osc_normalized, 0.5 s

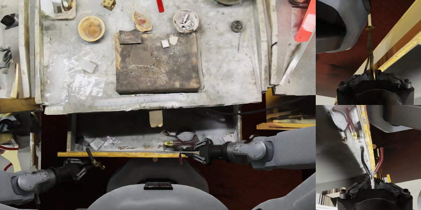R 197 -85 -24, 1 78 -62, -99 11 12, 8. L 158 247 -126, 27 -62 -74, 88 47 -8, 10. Camera 167 1 1112, 17 0 -98, 0 -100 0

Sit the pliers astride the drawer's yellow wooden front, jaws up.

[-0.013, 0.017, -0.015, 0.010, -0.071, 0.085, 1.00, 0.005, 0.017, -0.042, 0.026, -0.040, -0.066, 1.00]
